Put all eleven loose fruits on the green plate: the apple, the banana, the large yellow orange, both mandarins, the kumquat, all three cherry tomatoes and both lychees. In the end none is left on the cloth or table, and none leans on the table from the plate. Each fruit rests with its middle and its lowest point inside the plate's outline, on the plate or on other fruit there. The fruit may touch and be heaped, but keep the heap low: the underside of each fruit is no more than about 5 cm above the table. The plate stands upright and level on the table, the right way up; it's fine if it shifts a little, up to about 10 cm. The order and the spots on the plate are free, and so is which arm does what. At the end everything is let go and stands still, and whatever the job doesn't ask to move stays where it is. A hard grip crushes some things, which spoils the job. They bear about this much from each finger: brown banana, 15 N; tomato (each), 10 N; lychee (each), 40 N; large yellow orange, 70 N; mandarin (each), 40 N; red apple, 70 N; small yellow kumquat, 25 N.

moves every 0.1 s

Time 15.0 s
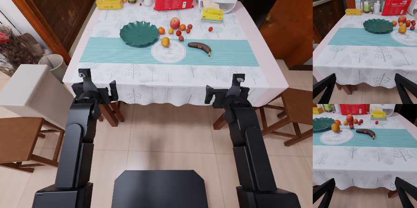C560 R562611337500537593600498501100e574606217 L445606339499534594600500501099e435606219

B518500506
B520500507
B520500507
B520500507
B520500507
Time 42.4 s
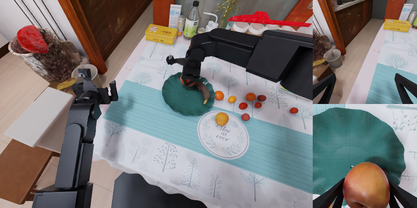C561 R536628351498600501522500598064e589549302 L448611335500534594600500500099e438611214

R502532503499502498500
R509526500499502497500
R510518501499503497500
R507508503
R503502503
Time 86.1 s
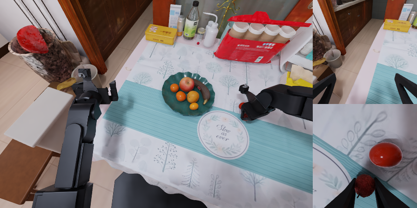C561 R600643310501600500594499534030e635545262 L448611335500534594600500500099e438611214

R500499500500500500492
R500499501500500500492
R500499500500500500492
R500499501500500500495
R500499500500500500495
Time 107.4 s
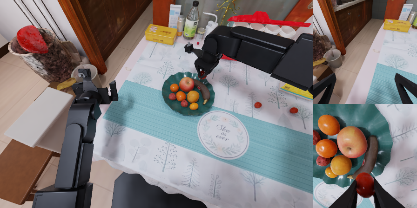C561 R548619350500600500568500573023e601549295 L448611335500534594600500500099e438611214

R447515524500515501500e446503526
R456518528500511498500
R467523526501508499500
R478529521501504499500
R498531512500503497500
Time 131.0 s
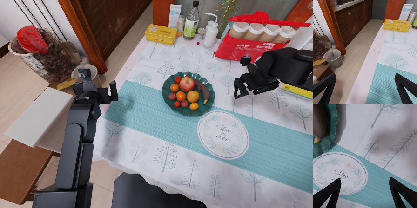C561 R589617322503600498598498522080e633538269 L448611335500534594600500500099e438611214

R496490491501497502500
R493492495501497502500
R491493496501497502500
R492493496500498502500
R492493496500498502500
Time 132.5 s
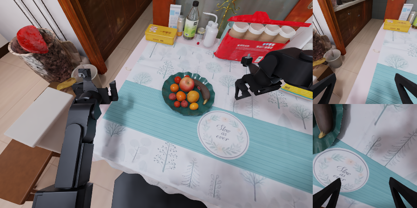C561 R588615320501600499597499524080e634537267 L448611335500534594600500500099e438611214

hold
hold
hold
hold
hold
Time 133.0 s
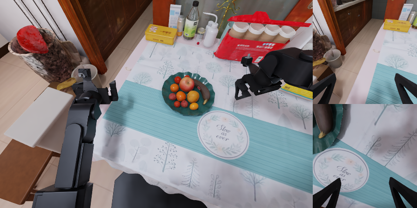C561 R588615320501600499597499524080e634537267 L448611335500534594600500500099e438611214

done
